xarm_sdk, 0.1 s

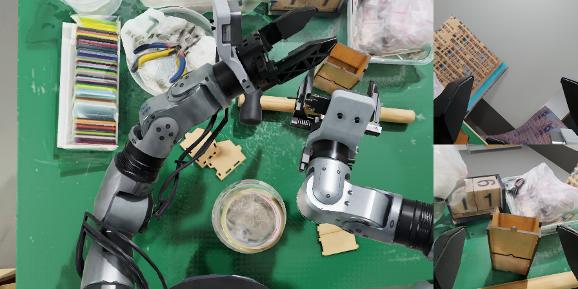R 348 -163 136, 93 -26 -26, -27 -96 -1, 77. L 380 -109 243, 38 -86 35, -75 -6 66, 79. Camera 162 12 742, 16 0 -99, -2 -100 0
right.set_servo_cartesian([348.1, -163.2, 136.0, -177.6, -75.0, -18.2])
right.set_gripper_position(801)
left.set_servo_cartesian([379.5, -109.1, 243.0, 61.8, -41.6, 43.4])
left.set_gripper_position(816)

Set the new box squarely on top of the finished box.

finish()
